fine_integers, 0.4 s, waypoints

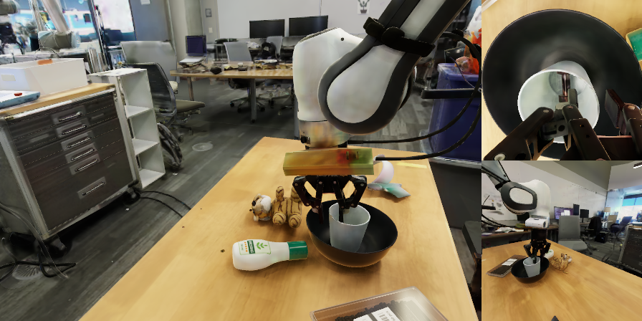R 484 -64 73, -14 -2 -99, 98 10 -14, 30. Camera 425 440 433, 41 -81 -42, -90 -43 -5
48362,-6395,7284,-20339,-22621,1622,3026

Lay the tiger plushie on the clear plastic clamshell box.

49501,-6678,11872,-18493,-23889,1642,3116
